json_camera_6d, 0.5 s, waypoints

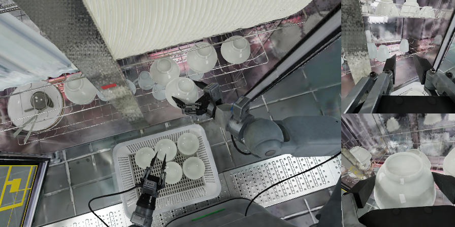R 40 -80 757, -68 -49 55, 72 -58 38, 95. L -36 158 862, 28 -91 31, 96 25 -13, 31. Camera 1318, 0 -22 -98
{"right": {"position": [0.040, -0.080, 0.757], "rotation": [-0.134, -0.656, -0.743, 0.724, -0.577, 0.379], "gripper": 0.095}, "left": {"position": [-0.036, 0.158, 0.862], "rotation": [-0.041, -0.334, -0.942, 0.960, 0.249, -0.130], "gripper": 0.031}}

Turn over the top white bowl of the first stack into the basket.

{"right": {"position": [0.047, -0.028, 0.771], "rotation": [0.030, -0.768, -0.640, 0.652, -0.470, 0.595], "gripper": 0.054}, "left": {"position": [-0.018, 0.144, 0.857], "rotation": [-0.061, -0.240, -0.969, 0.942, 0.306, -0.135], "gripper": 0.030}}
